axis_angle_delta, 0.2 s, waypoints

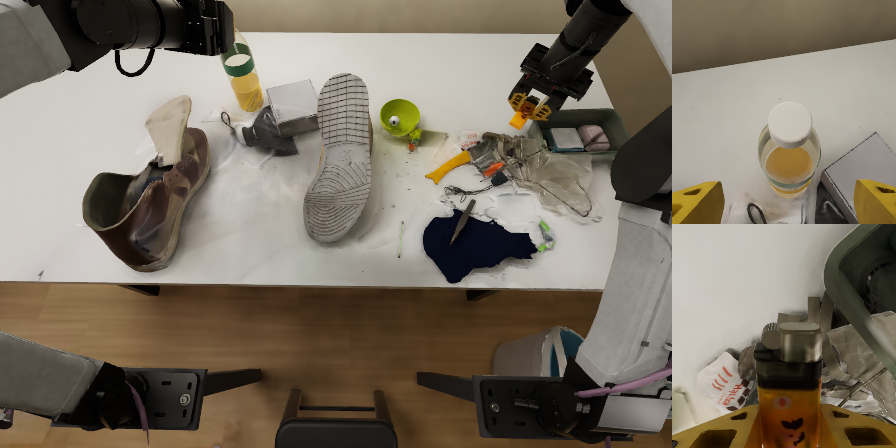R 475 -327 92, 1 2 -100, -59 -80 -2, 23. L 509 209 221, 79 -15 -59, -18 -98 1, 58. Camera 57 2 542, 39 1 -92, 2 -100 -1

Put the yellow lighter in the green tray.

right position: -0.3 -3.0 2.3; rotation: -0.01 -0.17 -0.99 16.2; gripper: 1.8
left position: 0.0 0.0 0.0; gripper: 5.8
